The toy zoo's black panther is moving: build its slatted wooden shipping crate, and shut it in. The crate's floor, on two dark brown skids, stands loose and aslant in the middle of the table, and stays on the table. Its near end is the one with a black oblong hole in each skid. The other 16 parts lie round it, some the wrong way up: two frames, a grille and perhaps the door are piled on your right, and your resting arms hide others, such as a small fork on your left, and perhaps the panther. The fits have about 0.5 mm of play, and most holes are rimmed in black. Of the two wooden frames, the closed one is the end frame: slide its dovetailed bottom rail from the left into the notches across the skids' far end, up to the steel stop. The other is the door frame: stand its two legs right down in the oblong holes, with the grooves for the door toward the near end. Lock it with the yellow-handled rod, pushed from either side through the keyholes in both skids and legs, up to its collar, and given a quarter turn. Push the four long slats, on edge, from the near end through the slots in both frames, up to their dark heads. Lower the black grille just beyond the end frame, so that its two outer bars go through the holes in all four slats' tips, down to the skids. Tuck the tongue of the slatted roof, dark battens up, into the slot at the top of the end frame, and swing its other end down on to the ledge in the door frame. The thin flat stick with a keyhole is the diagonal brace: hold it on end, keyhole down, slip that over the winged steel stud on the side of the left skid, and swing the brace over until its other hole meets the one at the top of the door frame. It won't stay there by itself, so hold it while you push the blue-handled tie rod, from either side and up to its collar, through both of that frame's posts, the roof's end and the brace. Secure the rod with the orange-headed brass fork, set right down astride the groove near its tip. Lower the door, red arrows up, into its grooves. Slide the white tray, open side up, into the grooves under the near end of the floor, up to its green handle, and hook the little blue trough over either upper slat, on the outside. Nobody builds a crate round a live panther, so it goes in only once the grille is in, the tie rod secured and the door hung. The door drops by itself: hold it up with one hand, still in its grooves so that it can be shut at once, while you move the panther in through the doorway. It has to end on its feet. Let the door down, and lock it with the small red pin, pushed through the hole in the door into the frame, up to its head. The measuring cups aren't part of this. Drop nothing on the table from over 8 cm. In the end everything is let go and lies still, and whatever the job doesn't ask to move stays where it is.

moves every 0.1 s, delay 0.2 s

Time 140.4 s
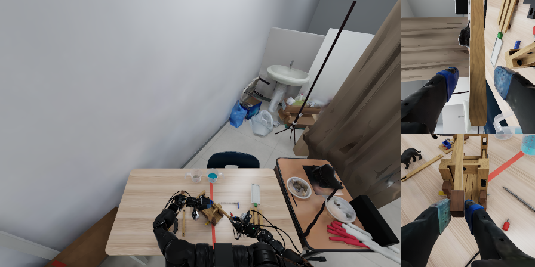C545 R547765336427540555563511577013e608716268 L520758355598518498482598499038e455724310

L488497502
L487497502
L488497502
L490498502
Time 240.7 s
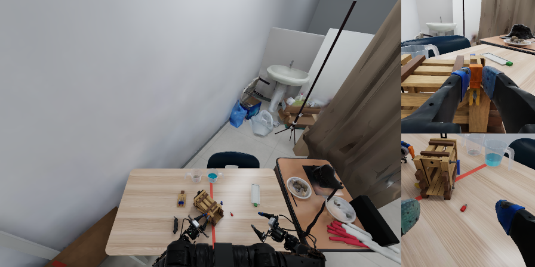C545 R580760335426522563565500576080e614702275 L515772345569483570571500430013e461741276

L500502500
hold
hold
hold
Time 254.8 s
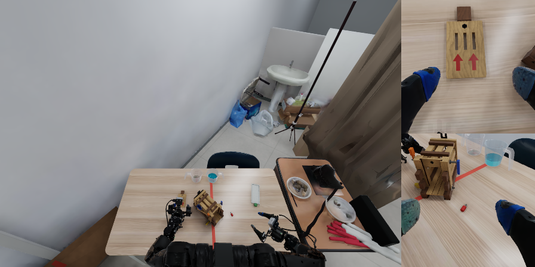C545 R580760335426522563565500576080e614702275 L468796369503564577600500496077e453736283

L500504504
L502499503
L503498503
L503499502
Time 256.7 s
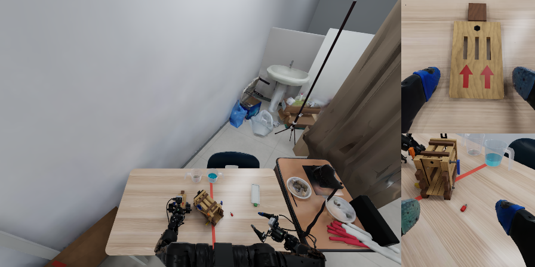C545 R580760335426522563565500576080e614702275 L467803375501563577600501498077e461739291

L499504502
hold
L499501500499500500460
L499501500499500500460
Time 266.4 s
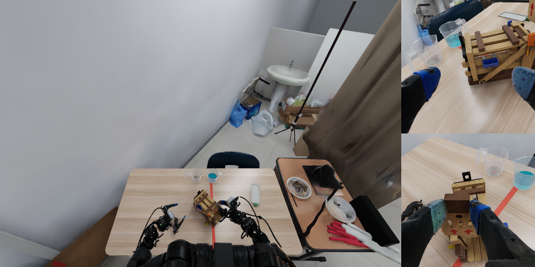C545 R528744351435536566573508568024e596732275 L474760348576519562561512422076e438720269

R494511505502498497490 L494502502493503497500e489483519
R497504501 L496503500497502501500
hold
hold
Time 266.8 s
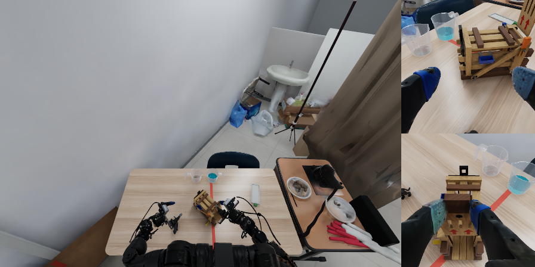C545 R527748352434537565571500571024e596732277 L470760350579521558559501419076e435716276

hold
hold
hold
hold
R500501500
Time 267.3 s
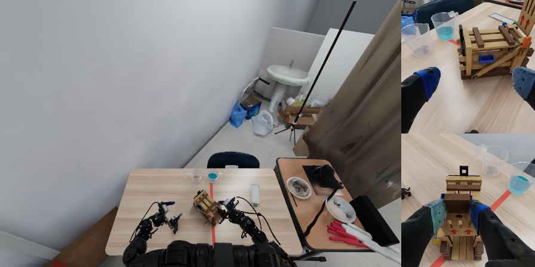C545 R527748352434537565570500571024e596732277 L470760350579521558559501419076e435716277

R500503500500500501490
R500502500
R500502500
hold
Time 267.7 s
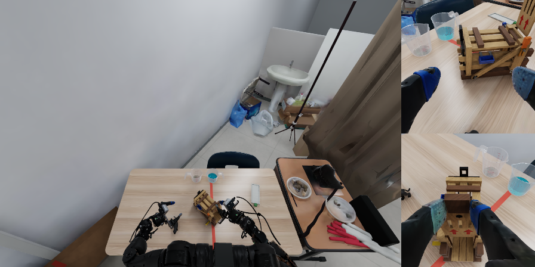C545 R527748352434536566570500571024e596732277 L470760350579521558559501419076e435716277

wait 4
R500503499
R500504499
R500504499
R500504499
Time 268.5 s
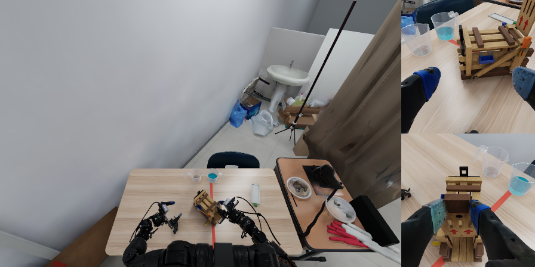C545 R527748352434536566570500571024e596732277 L470760350579521558559501419076e435716277

R500504499
R500504499
R500504499
R500504500
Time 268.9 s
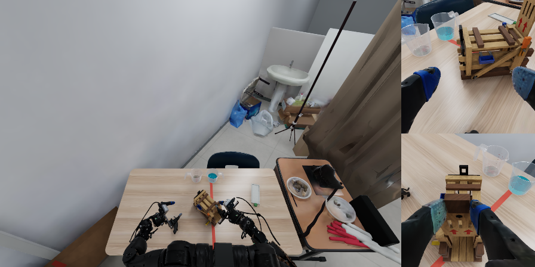C545 R527750352434536566570500571024e596732276 L470760350579521558559501419076e435716277

R500503499
R501502499
hold
hold
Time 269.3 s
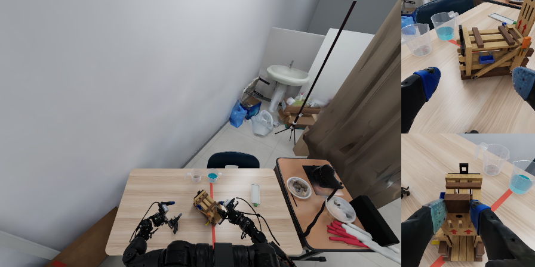C545 R526750352434536565570500571024e596732276 L470760350579521558559501419076e435716277

hold
R501503500
R501506500
R501508499
R500509499
R500507499
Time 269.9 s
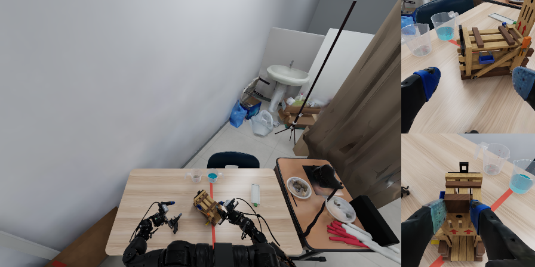C545 R527752352433536566570500571024e596732276 L470760350579521558559501419076e435716277

R500506499
R500507500
R500509500
R500510499
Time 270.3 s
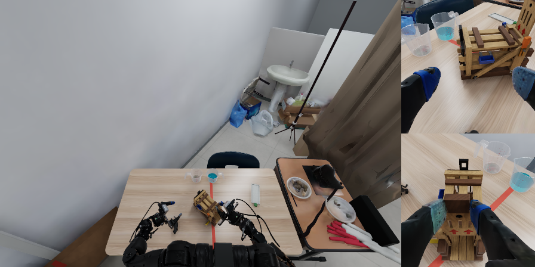C545 R527754352433536566570500571024e595733275 L470760350579521558559501419076e435716277

R500509499
R500509500
R500509500
R500509500
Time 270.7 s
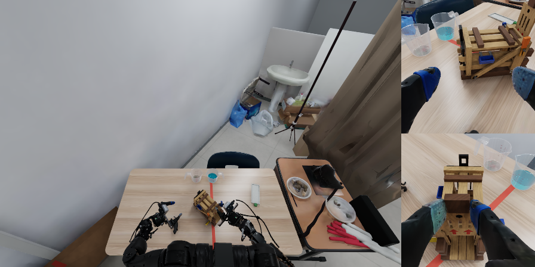C545 R527757352433536566570500571024e594733275 L470760350579521558559501419076e435716277

R500509500
R500509499
R500509499
R500509500
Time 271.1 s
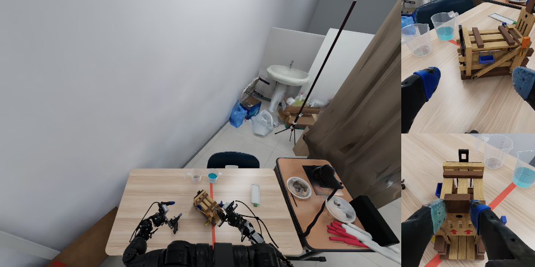C545 R527760352433536566570500571024e594734275 L470760350579521558559501419076e435716277

R500510500
R500509500
R500509500
R500509500
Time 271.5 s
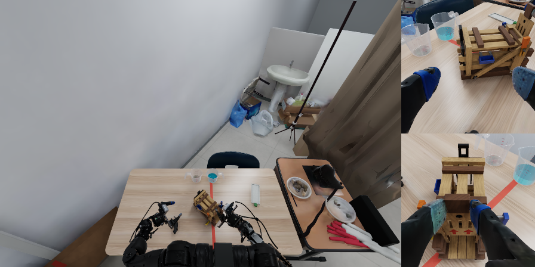C545 R527763352433536566570501571024e593734275 L470760350579521558559501419076e435716277

R500507500
R500507500
R499508500
R499509500
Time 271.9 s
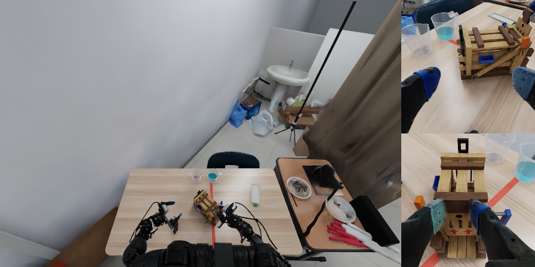C545 R527766352433535566570501571024e592735275 L470760350579521558559501419076e435716277

R500509500
R500509499
R499509500
R499509500
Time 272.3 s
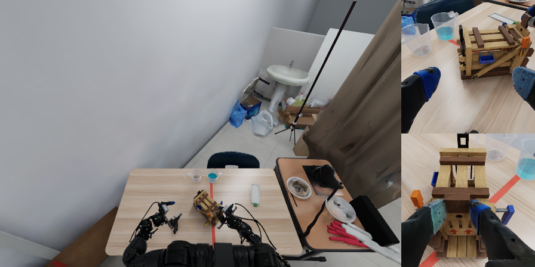C545 R527769352433535566571501571024e591735275 L470760350579521558559501419076e435716277

R499509500
R499507499
R499504499
hold
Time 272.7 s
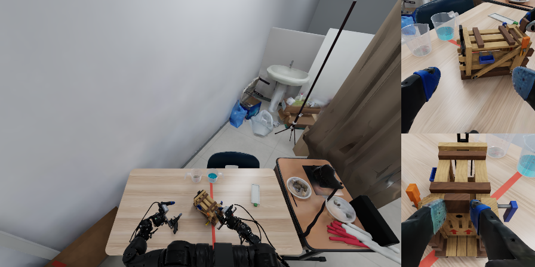C545 R527772352434535566571501571024e590736275 L470760350579521558559501419076e435716277

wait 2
R499501500500500500514
R500501500500500500511
R500500500500500500509
R501498501
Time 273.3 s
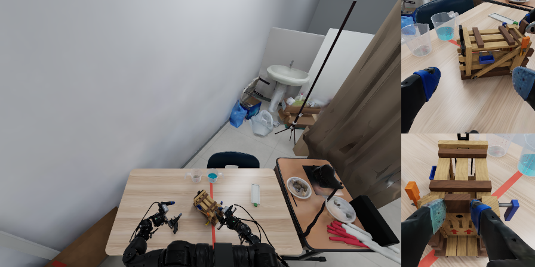C545 R526772351433536565570501571034e590736275 L470760350579521558559501419076e435716277

R508493494
R514489489
R516489488
R516481488
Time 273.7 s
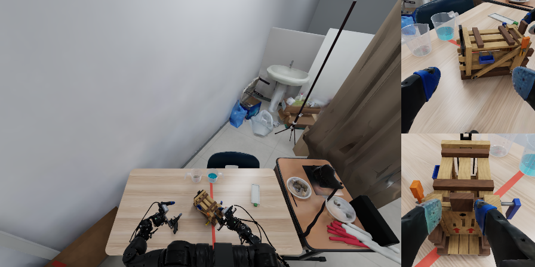C545 R528771349433536565570501572034e593734274 L470760350579521558559501419076e435716277

R517474486
R511482491
R504493497
R501498500
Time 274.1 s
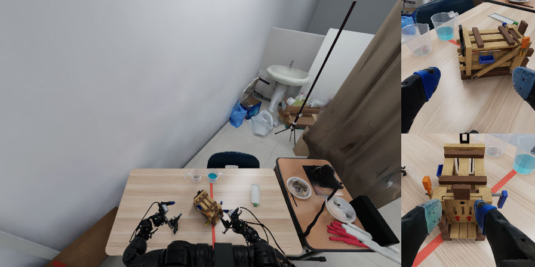C545 R534764344433536565570500571034e598729269 L470760350579521558559501419076e435716277

R501499501
R501498501
R502499501
hold
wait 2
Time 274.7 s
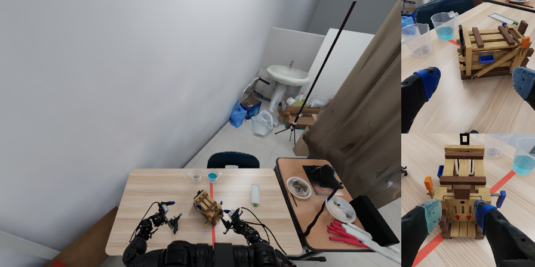C545 R534764344434536566570500571034e599728269 L470760350579521558559501419076e435716277

R512505504499505500500
R523510508498510500500
R538518512497515498500
R547523515496519498500
R552526517495521498500
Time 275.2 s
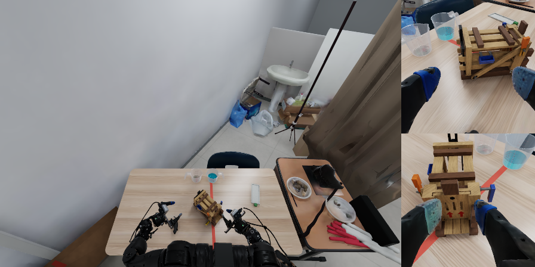C545 R542766347442537573579502562034e599728267 L470760350579521558559501419076e435716277

R553526517495521498500
R553526517496522498500
R553526517496522498500
R552525517496522499500
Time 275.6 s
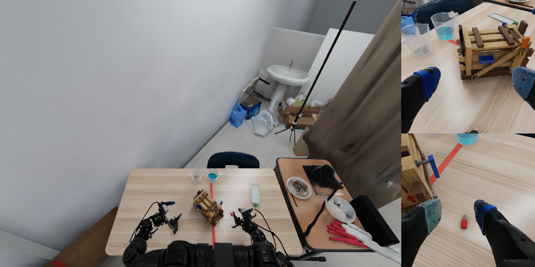C545 R563777354467544584594502535034e598729266 L470760350579521558559501419076e435716277

R553522520496523498500
R552523519496522498500
R551523519496521499500
R546524518497519499500
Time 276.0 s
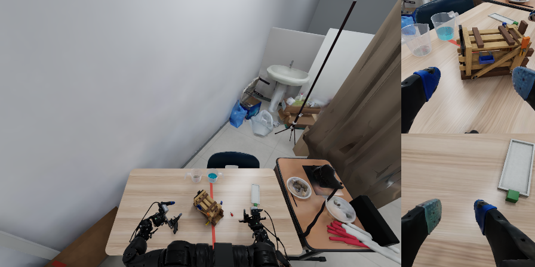C545 R584786360495549587600501505034e594733270 L470760350579521558559501419076e435716277

R540524519497517499500
R524522517498510500500
R511517516500504500500
R502510509
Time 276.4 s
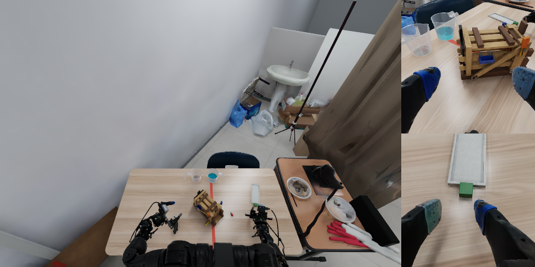C545 R600796367515553583598500482034e589737279 L470760350579521558559501419076e435716277

R498505504
R497501502
R496500502
R496499502
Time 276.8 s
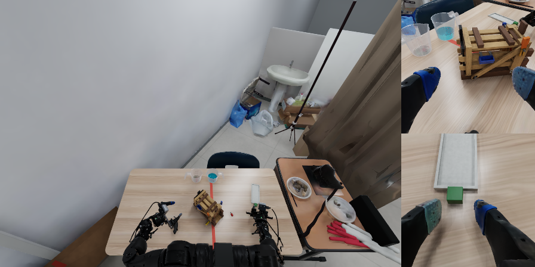C545 R602799369517553583598500480034e587738284 L470760350579521558559501419076e435716277

R496499502
R498500502
R499500502
hold
hold
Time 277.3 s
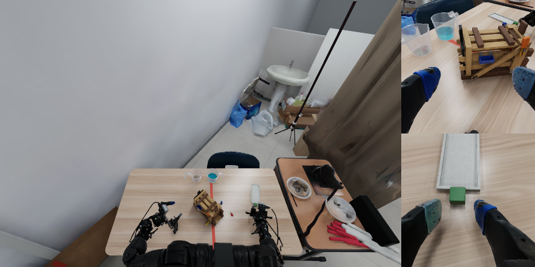C545 R601798369516553583598500481034e586738284 L470760350579521558559501419076e435716277

hold
R500505503
R500508506500501500500
R500509507
R500507506500502500500
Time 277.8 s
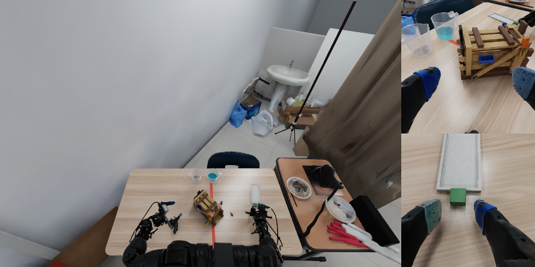C545 R601800371516553583598500481034e585738286 L470760350579521558559501419076e435716277

R501504503
R501504502
R502505503
R501506505
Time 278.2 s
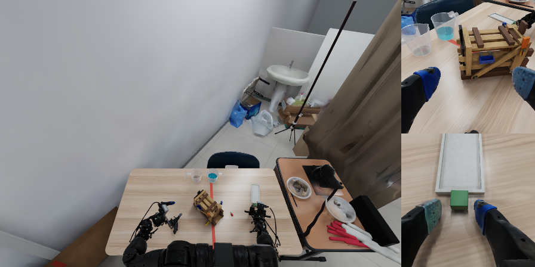C545 R601802372518553583598500479034e582738291 L470760350579521558559501419076e435716277

R501506505
R501504502499500500466
R501502500499500500466
R501500500500500500481
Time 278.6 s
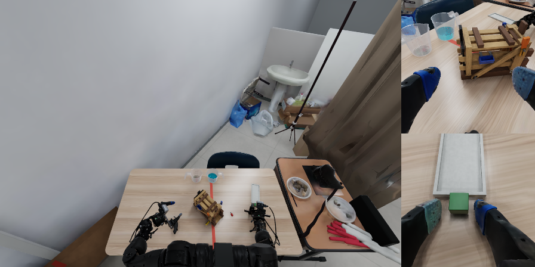C545 R601804374517553583598500479020e580737296 L470760350579521558559501419076e435716277

R501500500500500500481
R501501499500501500481
hold
hold
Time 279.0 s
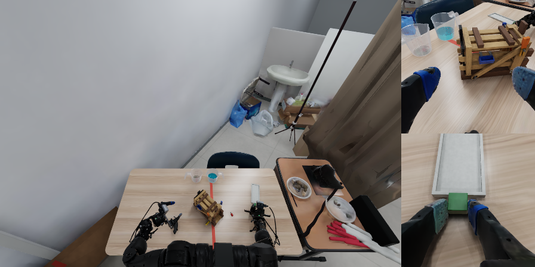C545 R601804374517553583598500479020e580737296 L470760350579521558559501419076e435716277

hold
hold
R500487498500499500490
R499475496
R492474476501492500490
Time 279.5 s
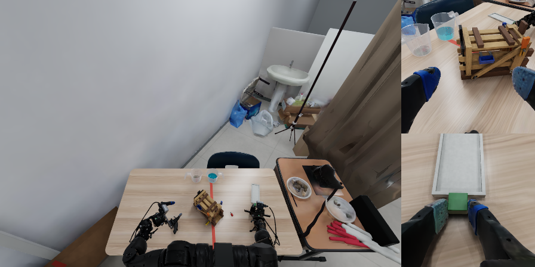C545 R600803374517554583598500480020e582737292 L470760350579521558559501419076e435716277

R483480459502485500490
R478493445500482500490
R478497443500481500490
R478498444501481500490
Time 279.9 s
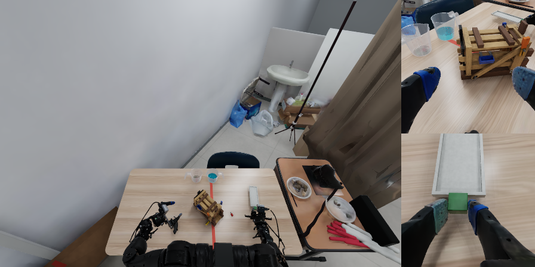C545 R595797359503554584600500496020e591735275 L470760350579521558559501419076e435716277

R478499443500480500490
R473501443500477500490
R471501445500476500490
R466502447499473500490
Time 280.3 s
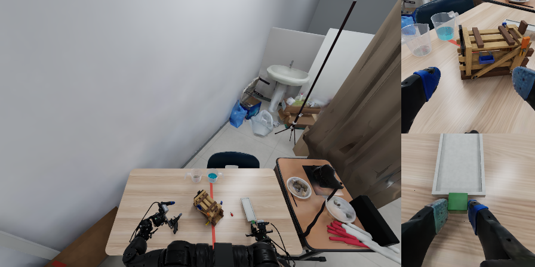C545 R586797337480552583597500524020e598728262 L470760350579521558559501419076e435716277

R463502450499469500490
R464504459499471500490
R467508466499474500490e500501502
R476512483500484500490e493510503
